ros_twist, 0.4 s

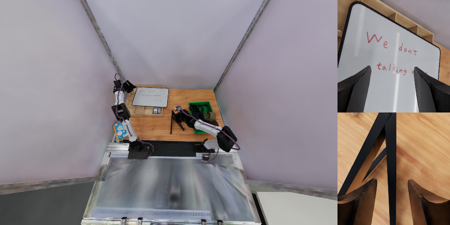R 274 -57 109, 63 49 -61, 61 -79 0, 45. L 603 425 184, 84 -28 -45, 10 -75 66, 56. Camera -166 13 953, 51 2 -86, 2 -100 -1

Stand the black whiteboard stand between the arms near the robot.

right_twist: {linear: {x: -0.055, y: -0.042, z: 0.148}, angular: {x: -0.01, y: 0.00, z: -0.01}}
right_gripper: {position: 0.046}
left_twist: {linear: {x: 0.000, y: 0.000, z: 0.001}, angular: {x: 0.00, y: 0.00, z: 0.00}}
left_gripper: {position: 0.056}
